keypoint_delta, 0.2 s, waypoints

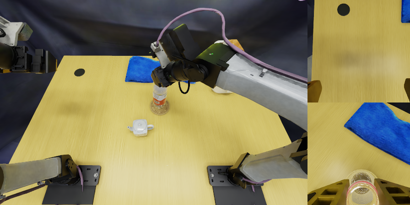R 24 398 346, -38 75 54, 82 0 57, 27. L -357 313 305, 0 88 48, 100 -1 1, 94. Camera 620, 0 87 50, 100 0 0

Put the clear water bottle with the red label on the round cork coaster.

R500508499506503499497503494 L500500500
